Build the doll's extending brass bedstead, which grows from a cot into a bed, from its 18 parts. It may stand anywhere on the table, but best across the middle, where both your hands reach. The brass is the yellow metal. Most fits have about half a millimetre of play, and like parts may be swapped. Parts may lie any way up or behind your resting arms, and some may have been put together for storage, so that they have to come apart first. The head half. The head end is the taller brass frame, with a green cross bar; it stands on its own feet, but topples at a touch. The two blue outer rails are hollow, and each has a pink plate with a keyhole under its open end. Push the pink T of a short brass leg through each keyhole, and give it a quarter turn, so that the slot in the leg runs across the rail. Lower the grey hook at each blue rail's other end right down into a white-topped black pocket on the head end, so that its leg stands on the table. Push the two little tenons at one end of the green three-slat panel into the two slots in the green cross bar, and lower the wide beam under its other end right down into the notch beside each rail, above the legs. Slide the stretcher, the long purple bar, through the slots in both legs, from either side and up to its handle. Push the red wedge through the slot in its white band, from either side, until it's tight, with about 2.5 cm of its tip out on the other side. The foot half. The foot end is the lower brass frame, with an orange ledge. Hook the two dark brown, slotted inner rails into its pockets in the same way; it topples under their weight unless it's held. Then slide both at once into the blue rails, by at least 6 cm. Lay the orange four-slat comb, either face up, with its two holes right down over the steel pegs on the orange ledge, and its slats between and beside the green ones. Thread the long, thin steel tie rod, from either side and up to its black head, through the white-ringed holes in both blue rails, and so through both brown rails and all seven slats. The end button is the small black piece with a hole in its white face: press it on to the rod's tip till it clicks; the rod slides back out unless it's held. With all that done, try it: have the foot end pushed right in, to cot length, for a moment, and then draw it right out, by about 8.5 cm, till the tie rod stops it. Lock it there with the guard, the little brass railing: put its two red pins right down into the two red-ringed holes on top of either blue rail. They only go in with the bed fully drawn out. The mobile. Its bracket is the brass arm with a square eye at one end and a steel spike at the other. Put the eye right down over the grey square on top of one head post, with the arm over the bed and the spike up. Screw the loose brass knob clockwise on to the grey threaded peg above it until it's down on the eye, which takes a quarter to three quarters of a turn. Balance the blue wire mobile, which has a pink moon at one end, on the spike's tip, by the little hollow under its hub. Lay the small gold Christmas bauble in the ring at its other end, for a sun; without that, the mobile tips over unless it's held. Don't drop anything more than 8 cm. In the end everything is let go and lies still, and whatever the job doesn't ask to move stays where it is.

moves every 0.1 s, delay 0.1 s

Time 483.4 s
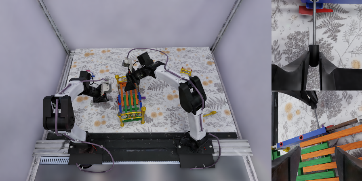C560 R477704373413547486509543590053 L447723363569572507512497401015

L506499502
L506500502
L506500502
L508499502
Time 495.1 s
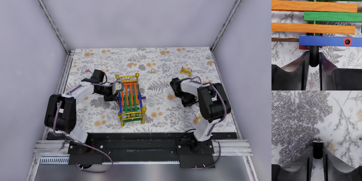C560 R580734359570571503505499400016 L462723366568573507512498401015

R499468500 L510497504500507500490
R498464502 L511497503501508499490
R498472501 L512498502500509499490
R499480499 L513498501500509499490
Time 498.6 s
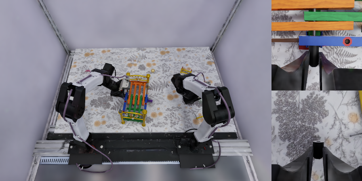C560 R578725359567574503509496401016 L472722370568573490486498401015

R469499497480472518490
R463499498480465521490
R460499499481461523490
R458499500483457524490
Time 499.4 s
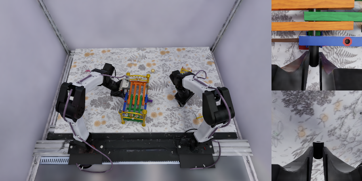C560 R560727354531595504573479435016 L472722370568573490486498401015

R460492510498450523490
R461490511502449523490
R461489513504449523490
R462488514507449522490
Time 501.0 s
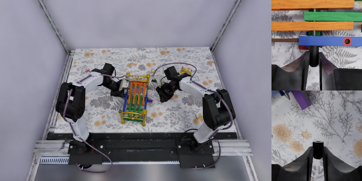C560 R531724362452587511551518584015 L472722370568573490487498401015

R460485509531456521490
R467489506525466518490
R474493502519475514490
R480492500513484511490
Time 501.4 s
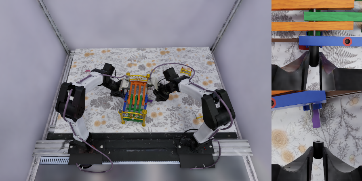C560 R525725364438578508519505598015 L472722370568573490487498401015

R485491500509489509490
R487490500507492508490
R488490500506494508490
R489491500505494507490
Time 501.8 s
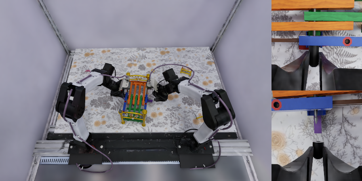C560 R524725364437577508516503599015 L472722370568573490487498401015

R489491499505495507490
R491491499504495506490
R493493499503497505490
R495494500502498503490
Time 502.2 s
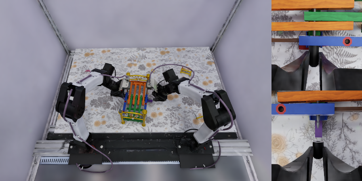C560 R521723364432573508511500599015 L473722370568573490487498401015

R498498500
hold
R501502499
R502502499
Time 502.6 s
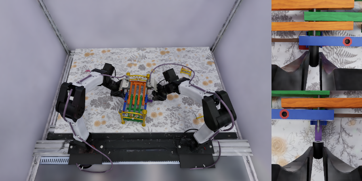C560 R521723364431572508510499599015 L473722370568573490487498401015

R502502499
R502502499
R502502500
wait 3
R500501500
R499501501
R497501501
R495501502
R495501502
R496501503
R498501504
R499501505
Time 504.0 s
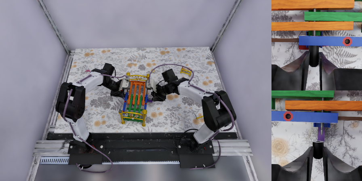C560 R520723363431572507509500600015 L473722370568573490487498401015

R499501505
R499501505
R499501505
R499501505
R498500505
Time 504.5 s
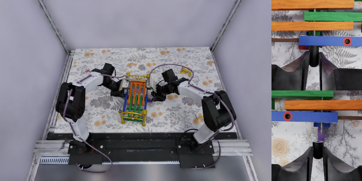C560 R520723363432573507511501599015 L473722370568573490487498401015

R498499505
R498497504
R498496504
R499497502
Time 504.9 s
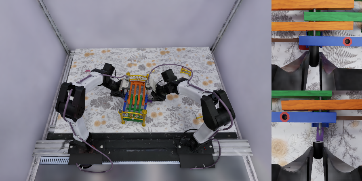C560 R519723364432573508511500599015 L473722370568573490487498401015

R499498501
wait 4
R499500500
R496500500
R494499501
R491499501
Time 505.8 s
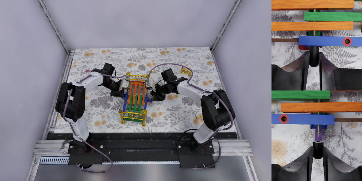C560 R518723364432573508510499599015 L473722370568573490487498401015

R491501502
R492502502
R491502502
R493501502
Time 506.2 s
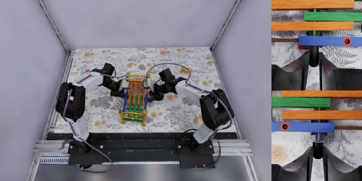C560 R516723365432573508510499599015 L473722370568573490487498401015

R494501501
R497501501
R498500501
R498500501
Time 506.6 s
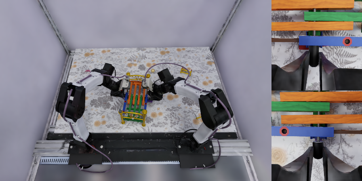C560 R515723365432573508511499599015 L473722370568573490487498401015

R498500500
R498500500
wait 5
R498500500
R498500500
R496500501 L502500499
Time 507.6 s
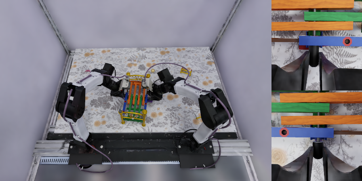C560 R514723365432573508511499599016 L472722370568573490487498401015

R494500501 L503500499
R493500501 L504500499
R492499501 L505500499
R492500500500500499490 L505500499
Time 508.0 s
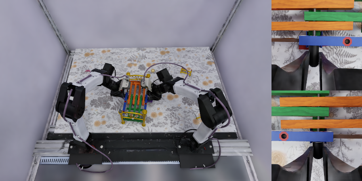C560 R513723365432573508511499599016 L472722370568573490487498401015

R492500500500500498490 L505500499
R492500500 L506500499
R492500500 L505500499
R493500501501499503490 L505500499
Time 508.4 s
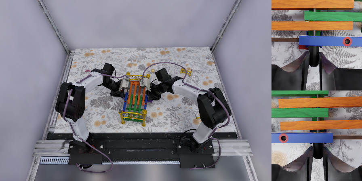C560 R513723365435575508513500599016 L472722370568573490487497401015

R494499502501499506490 L505500499
R493499501501499505490 L505500499
R492500500501498503490 L505500500
R492500500501498503490 L505500499
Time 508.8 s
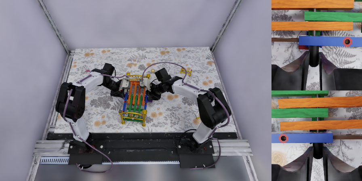C560 R513723365435575508513500599016 L472722370568573490488497401015

R492500500501498503490 L505500500
R492499500501498503490 L505500500
R492499500501498503490 L505500499
R492500500501498503490 L505500499
R492500500501498503490 L505500499
R492500500501498503490 L505500500
R492500500501498503490 L504500499
R492500500501498503490 L505500499
R492500500501498503490 L505500499
R492500500501498503490 L505500500
R492500500501498503490 L505500499
R492500500501498503490 L505500499
R492500500501498503490 L505500500
R492499500501498503490 L505500500
R493500500501498503490 L504500500
R494500500501498503490 L503500500
R497500499501498503490 L502500500
R499500499501498503490 L500500500
R502500498501498503490 L498500500
R504500498501498503490 L497500500
R505500498501498503490 L497500500
R505500497501498503490 L497500500
R504500496501498503490 L497500500
R503500496501498503490 L497500500
R503500496501498503490 L497500500
R503500496501498503490 L497500500
R503500496501498503490 L497500500
R503500496 L497500499
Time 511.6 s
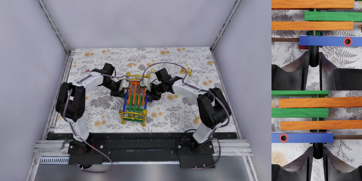C560 R513723365433574508512500599016 L472722370568573490487498401015

R503500497 L498500499
R503500497
R503500497
R503500497
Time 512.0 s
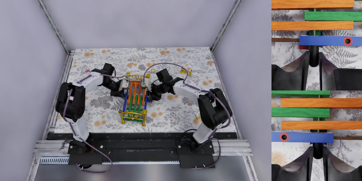C560 R513723365432573508510498599016 L472723370568573490486499401015

R503500498
R503500498
R503501498
R503501498
R502501498
R502501498
R502501498
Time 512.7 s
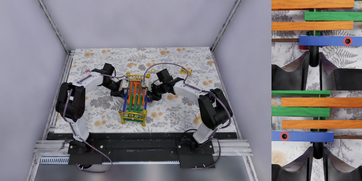C560 R513723365432573508510499599016 L473722370568572489486499401015

R502501498
R501501499
R501501499
R501501499
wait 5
R502501499
R502501499 L499500500
R503501499 L498500500
R503501500 L497500501
R503501500 L497500501
R503501500 L498500501
R503501500 L498500501
R503501500 L498500501
L498500501
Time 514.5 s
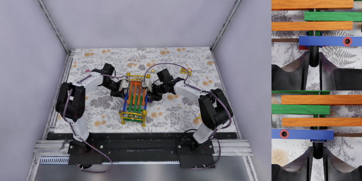C560 R514723364433573508511500599016 L473722370568572489486498401015

L498500501
L498500501
L498500501
hold
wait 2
